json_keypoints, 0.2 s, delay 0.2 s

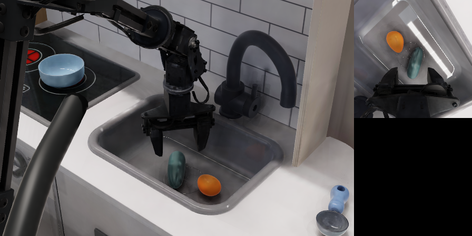R 336 68 53, 0 0 -100, -79 61 0, 52. Camera -147 -350 548, 62 54 -58, 66 -75 0
{"arm": {"points": [336.3, 68.6, 173.3, 364.5, 46.2, 53.4, 308.0, 90.1, 53.2]}}

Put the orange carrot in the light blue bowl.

{"arm": {"points": [335.4, 31.3, 181.6, 367.1, 11.3, 61.9, 305.6, 50.5, 61.3]}}
